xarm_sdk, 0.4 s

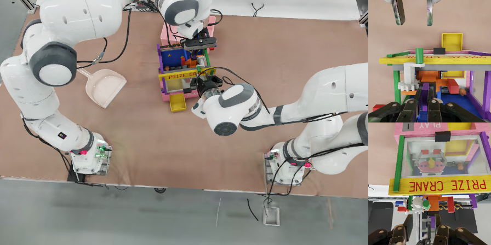R 274 -48 337, 85 18 -49, -21 98 1, 35. L 388 -9 342, 0 -1 -100, -23 97 -1, 9. Camera -207 10 1090, 32 1 -95, 5 -100 1
right.set_servo_cartesian([274.1, -47.8, 336.8, 179.2, 61.0, -168.8])
right.set_gripper_position(350)
left.set_servo_cartesian([388.3, -9.4, 342.4, -179.6, 0.2, -166.7])
left.set_gripper_position(90)

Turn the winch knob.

right.set_servo_cartesian([273.8, -47.4, 330.3, 180.5, 60.7, -167.6])
right.set_gripper_position(345)
left.set_servo_cartesian([388.5, -9.1, 342.4, -179.7, 0.2, -166.5])
left.set_gripper_position(4)
